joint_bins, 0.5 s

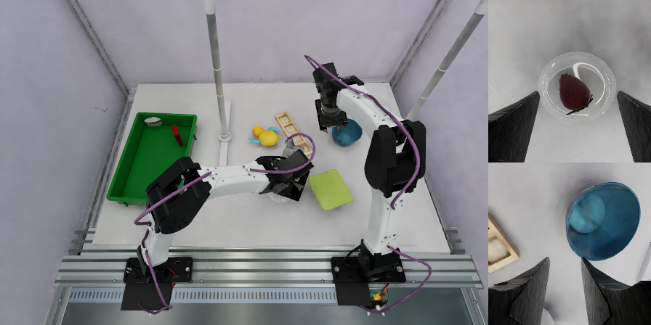R joints 13 119 102 -54 19 6, 444 -254 104, 37 -25 -89, 2 -96 28, 34. L joints -61 117 80 -26 -19 -32, 256 -74 34, 49 -22 -84, -41 -91 0, 85. Camera -118 20 847, 50 3 -87, 0 -100 -4

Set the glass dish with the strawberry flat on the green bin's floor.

128 128 128 128 128 128 102 128 128 131 125 127 128 86
